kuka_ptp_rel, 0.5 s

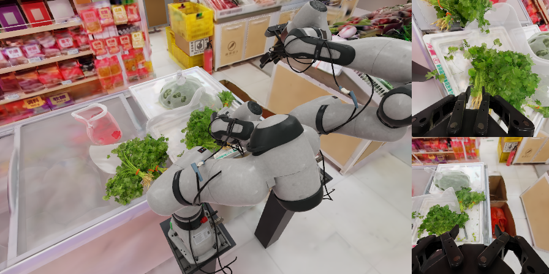R joints -2 -64 -10 -162 -5 128 -6, 354 -359 405, 50 1 -87, -1 -100 -2, 89. L joints 21 -51 -99 -156 -46 154 -103, 286 -16 120, 51 16 -85, 80 -45 40, 32. Camera -370 440 941, 60 -36 -71, -52 -85 0

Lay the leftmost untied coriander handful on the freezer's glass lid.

L: PTP_REL {A1 18.86, A2 2.94, A3 -16.58, A4 3.08, A5 -5.69, A6 12.44, A7 5.61}
L: GRIP(33.0)
